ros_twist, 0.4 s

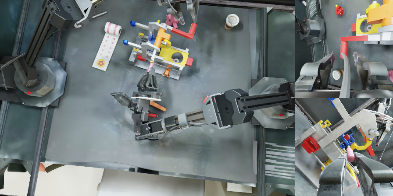R 55 28 127, 99 -4 12, -12 -52 84, 11. L 219 -85 203, -41 -53 -74, 15 76 -63, 37. Camera -196 22 919, 19 1 -98, 9 -100 1

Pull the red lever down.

right_twist: {linear: {x: 0.004, y: -0.001, z: -0.001}, angular: {x: -0.01, y: -0.02, z: 0.02}}
right_gripper: {position: 0.000}
left_twist: {linear: {x: 0.000, y: 0.000, z: 0.000}, angular: {x: 0.00, y: 0.00, z: 0.00}}
left_gripper: {position: 0.037}
